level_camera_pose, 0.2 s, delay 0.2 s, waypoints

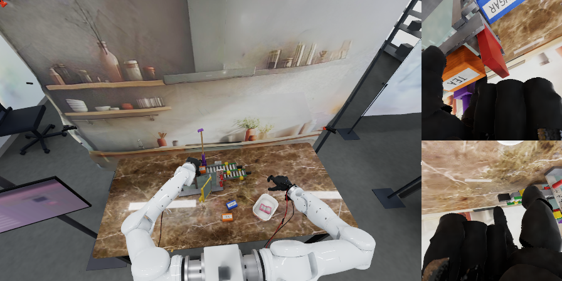R 353 1092 572, -81 58 10, -12 0 -99, 40, tips 0 -116 211, 11 -170 196, -24 -127 100, -12 -129 91, 9 -120 82. L -116 1040 658, 20 98 2, -14 0 99, 57, tips -42 108 206, -25 175 202, -28 125 101, -16 122 93, 2 118 86. Camera 1237, -2 75 66, 100 2 0
R588773393419558510488500401040t500500500i500500500m500500500r500500500l500500500 L471760415520598502486500599057t500500500i500500500m500500500r500500500l500500500

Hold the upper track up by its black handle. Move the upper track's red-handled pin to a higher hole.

R588773393419558510488500401043t501500500i500501500 L471759415520598503487500599062t498499500i499502500
